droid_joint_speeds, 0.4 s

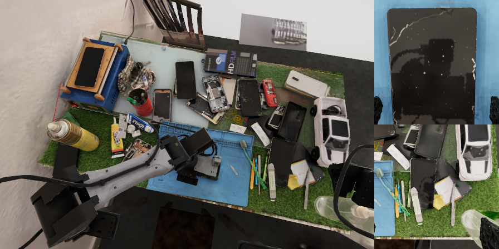R joints -14 77 99 -85 -6 -11, 273 -356 298, 45 0 -89, -3 -100 -1, 94. L joints -47 115 78 -39 14 45, 254 -25 19, -3 -34 -94, -100 7 1, 94. Camera 183 -2 746, 28 5 -96, 19 -98 0

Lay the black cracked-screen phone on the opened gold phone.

[0.00, 0.00, 0.00, 0.00, 0.00, 0.00, 0.00, 0.00, 0.00, 0.00, 0.00, 0.00, 0.00, 0.00]
